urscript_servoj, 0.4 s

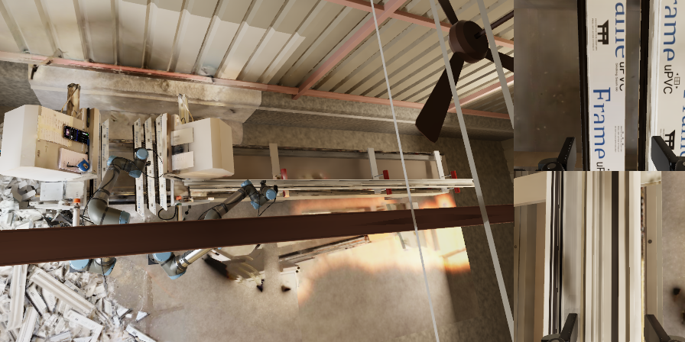R joints -145 -140 -43 -67 102 39, 449 -1035 312, 35 -17 -92, -94 1 -35, 59. L joints -109 -129 -73 -70 91 -21, 645 -113 191, 0 0 -100, 4 -100 0, 67. Camera -2 -2 2652, 22 -39 -90, -9 -92 38
servoj([-2.5336, -2.4475, -0.7569, -1.1623, 1.7841, 0.6737]) # right
rq_move(82) # right
servoj([-1.9058, -2.2585, -1.2666, -1.2161, 1.5812, -0.3743]) # left
rq_move(60) # left

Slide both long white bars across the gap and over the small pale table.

rq_move(204) # right
servoj([-1.9062, -2.2576, -1.2673, -1.2154, 1.5809, -0.3740]) # left
rq_move(61) # left
